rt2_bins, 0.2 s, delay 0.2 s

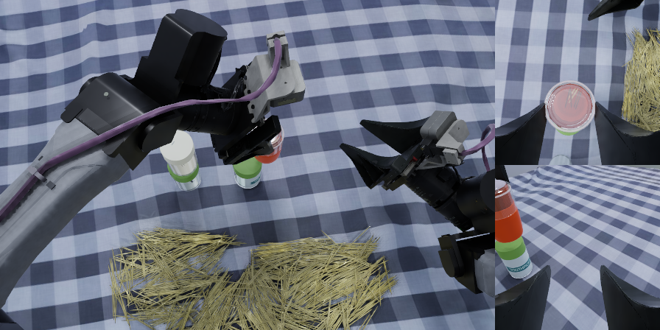R 437 -135 146, 61 79 8, 79 -61 -2, 50. L 412 10 190, 22 -76 -61, -96 -29 2, 47. Camera 155 12 757, 34 3 -94, 7 -100 -1

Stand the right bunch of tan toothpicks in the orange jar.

0 128 128 128 128 128 128 107 129 129 115 129 131 128 138
